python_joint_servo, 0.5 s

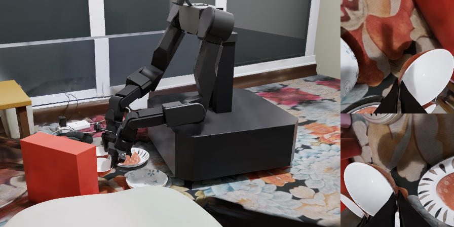R joints -30 1 48 -55 -113 -53 1, 564 13 107, 31 27 -91, -72 -56 -41, 4. L joints 17 -5 -11 67 104 58 4, 566 175 103, 41 -7 -91, 91 -9 41, 3. Torso joints 328. Base. Camera 778 1689 895, -28 -90 -34, -95 30 0
right.servo_j([-0.521, 0.010, 0.831, -0.964, -1.964, -0.918, 0.018])
right.gripper.move(0.004)
left.servo_j([0.299, -0.090, -0.200, 1.165, 1.807, 1.016, 0.073])
left.gripper.move(0.003)
torso.move(0.328)
base.move(0.000, 0.000, 0.000)

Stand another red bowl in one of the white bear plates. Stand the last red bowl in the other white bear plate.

right.servo_j([-0.483, 0.236, 0.929, -1.158, -1.958, -0.900, 0.170])
right.gripper.move(0.000)
left.servo_j([0.245, -0.255, -0.380, 1.283, 1.799, 1.005, -0.113])
left.gripper.move(0.000)
